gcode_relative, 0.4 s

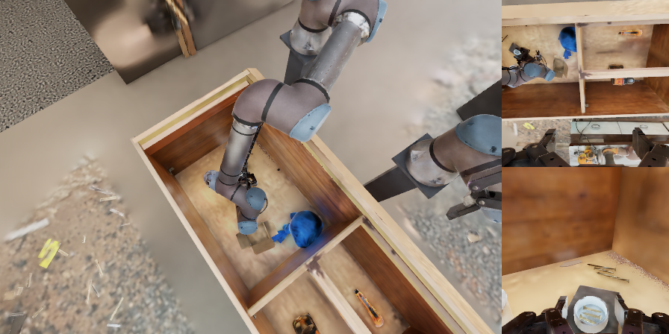R 467 -120 39, -38 -81 -44, -91 42 0, 60. L 375 368 810, 47 0 -89, 1 100 0, 88. Camera 624 210 1145, -18 -27 -94, -83 56 0

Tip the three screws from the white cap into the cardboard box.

T1 G91 G1 X0.0 Y0.0 Z0.3 A-0.3 B-0.1 C0.0 S20.6
